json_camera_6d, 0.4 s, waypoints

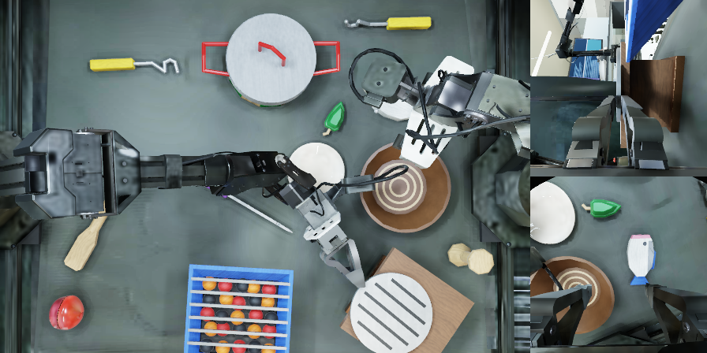R 229 -83 739, -7 -1 100, 44 -90 2, 64. L 146 163 744, 63 77 -2, 0 3 100, 6. Camera 844, 1 -3 -100
{"right": {"position": [0.229, -0.083, 0.739], "rotation": [-0.894, -0.444, -0.063, 0.443, -0.896, 0.023], "gripper": 0.064}, "left": {"position": [0.146, 0.163, 0.744], "rotation": [-0.773, 0.635, -0.022, -0.002, 0.032, 0.999], "gripper": 0.006}}

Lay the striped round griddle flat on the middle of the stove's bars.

{"right": {"position": [0.231, -0.118, 0.781], "rotation": [-0.898, -0.435, -0.062, 0.434, -0.901, 0.030], "gripper": 0.064}, "left": {"position": [0.145, 0.160, 0.743], "rotation": [-0.768, 0.640, -0.026, -0.010, 0.030, 1.000], "gripper": 0.000}}
